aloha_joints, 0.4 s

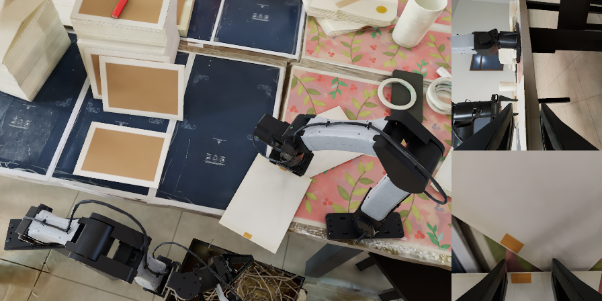R joints 53 93 49 -46 11 84, 179 -231 17, 17 -10 -98, -51 -86 0, 47. L joints -112 142 59 74 -44 80, -86 -101 10, 37 -92 -12, -11 8 -99, 30. Camera -256 -29 1026, 43 -2 -90, -3 -100 1
[-1.956, 2.486, 1.032, 1.292, -0.760, 1.389, 0.31, 0.932, 1.616, 0.856, -0.795, 0.200, 1.461, 0.48]

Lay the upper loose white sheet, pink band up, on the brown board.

[-1.956, 2.486, 1.032, 1.292, -0.760, 1.389, 0.31, 0.940, 1.612, 0.858, -0.795, 0.212, 1.466, 0.47]
